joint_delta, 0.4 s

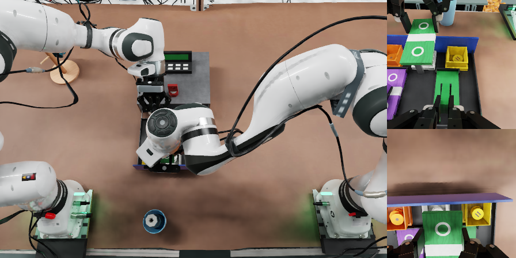R joints 35 36 49 -104 -39 129 -77, 147 126 141, 6 7 -100, 1 100 7, 54. L joints 8 37 -49 -113 1 105 135, 296 179 125, -68 4 -73, 1 100 4, 13. Camera -99 22 1033, 36 1 -93, 0 -100 -1

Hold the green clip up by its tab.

R571618448659468469475460 L496597520596475396523487
